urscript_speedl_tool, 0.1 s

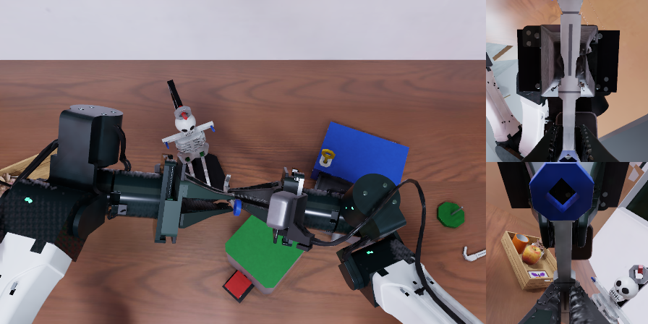R -17 516 201, -99 -5 16, 16 -55 82, 8. L -29 478 178, 95 31 3, 16 -55 82, 6. Camera 803, -1 90 44, 100 1 0

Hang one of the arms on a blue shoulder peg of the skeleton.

speedl(in_tool([0.000, 0.000, 0.000, 0.00, 0.00, 0.00]), a=5) # right
rq_move(255) # right
speedl(in_tool([-0.007, -0.009, 0.001, 0.00, 0.00, 0.00]), a=5) # left
rq_move(195) # left
